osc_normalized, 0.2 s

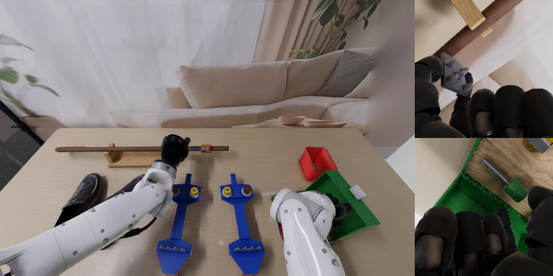R 368 -343 55, 19 3 -98, -18 98 0, 32, tips -15 -128 203, 5 -170 205, -4 -124 120, -5 -129 104, 21 -117 96. L 604 91 110, 55 -26 -79, 82 0 57, 30, tips -19 137 204, 3 170 193, -4 128 108, 4 136 94, 15 128 80. Camera 161 -10 622, 70 1 -72, 0 -100 -1

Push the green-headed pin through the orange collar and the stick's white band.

[0.006, 0.000, -0.033, 0.000, 0.000, 0.000, 0.30, 0.000, 0.000, 0.000, 0.000, 0.000, 0.000, 0.000, 0.000, 0.000, 0.000, 0.000, 0.000, 0.000, 0.000, 0.000, 0.000, 0.000, 0.000, 0.000, 0.000, 0.000, 0.54, 0.000, 0.000, 0.000, 0.000, 0.000, 0.000, 0.000, 0.000, 0.000, 0.000, 0.000, 0.000, 0.000, 0.000, 0.000]
